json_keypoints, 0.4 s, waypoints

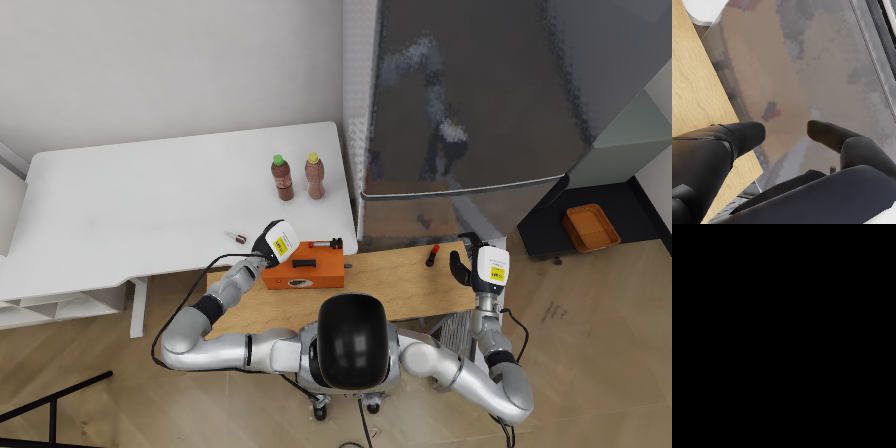R 282 -312 222, 77 39 -51, 63 -34 70, 37, tips -19 98 189, -19 148 198, -18 101 111, -37 101 107, -57 105 101. L 322 189 183, 42 18 -89, 59 -80 11, 25, tips 10 101 189, 12 142 194, 12 102 112, 31 108 109, 50 113 101. Camera -112 24 1120, 46 -1 -89, -3 -100 -1
{"right": {"points": [189.9, -358.6, 282.9, 264.0, -302.6, 201.7, 300.1, -322.1, 241.4], "thumb": [-18.9, 97.7, 189.1], "index": [-19.5, 147.9, 197.7], "middle": [-18.4, 100.5, 111.2], "ring": [-37.5, 101.3, 107.1], "little": [-56.8, 105.5, 101.4]}, "left": {"points": [271.8, 167.1, 289.5, 335.4, 171.0, 185.4, 308.8, 207.2, 180.3], "thumb": [9.6, 100.8, 189.5], "index": [11.6, 141.6, 194.4], "middle": [12.3, 102.0, 112.2], "ring": [31.4, 108.0, 109.3], "little": [49.6, 113.1, 101.0]}}

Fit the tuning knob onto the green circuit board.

{"right": {"points": [189.8, -358.5, 282.9, 261.9, -301.4, 199.6, 302.2, -323.1, 243.8], "thumb": [-18.9, 98.2, 188.9], "index": [-19.4, 147.0, 197.4], "middle": [-18.4, 100.6, 111.1], "ring": [-37.6, 101.2, 107.3]}, "left": {"points": [271.9, 165.9, 278.2, 328.1, 180.3, 172.7, 316.3, 196.3, 170.5], "thumb": [9.6, 100.4, 189.7], "index": [11.6, 141.4, 194.3], "middle": [12.3, 102.0, 112.1]}}
